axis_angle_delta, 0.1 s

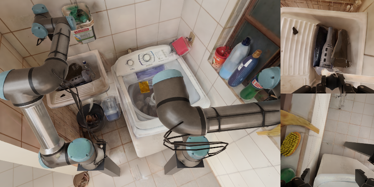R 152 -616 228, 0 0 -100, -51 86 0, 88. L 677 529 158, 0 0 -100, 91 42 0, 28. Camera -189 -21 962, 52 1 -85, -2 -100 -2

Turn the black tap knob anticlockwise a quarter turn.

right position: 0.0 0.0 0.0; rotation: 0.94 -0.35 -0.03 0.1; gripper: 8.8
left position: 0.2 -0.1 -0.2; rotation: 0.00 0.00 1.00 6.3; gripper: 5.0
